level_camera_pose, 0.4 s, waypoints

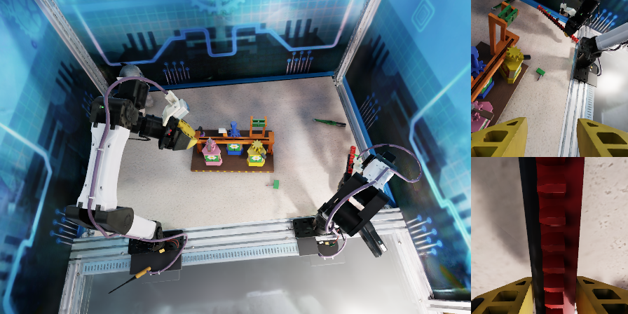R 408 940 337, -7 100 7, 95 9 -31, 26. L -137 611 386, 83 55 5, 29 -36 -89, 33. Camera 982, -2 89 47, 100 2 0
R602735334493600507595509469026 L466653346583555505529464411033

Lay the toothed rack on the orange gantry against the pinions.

R603731337495599511594508468000 L466653345583556504530462412034
